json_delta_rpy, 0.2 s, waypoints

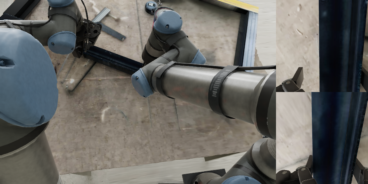R 500 -133 29, 6 12 -99, -89 46 0, 59. L 642 105 25, 13 -12 -98, -88 45 -17, 87. Camera 79 -2 744, 41 -12 -90, -12 -99 7

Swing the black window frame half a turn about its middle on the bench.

{"right": {"position": {"x": -0.6, "y": 6.3, "z": -0.1}, "rotation": {"roll": 0.0, "pitch": 0.0, "yaw": -0.6}, "grip": 0.21}, "left": {"position": {"x": 3.1, "y": 1.4, "z": -0.1}, "rotation": {"roll": 0.0, "pitch": 0.1, "yaw": -1.2}, "grip": 0.99}}
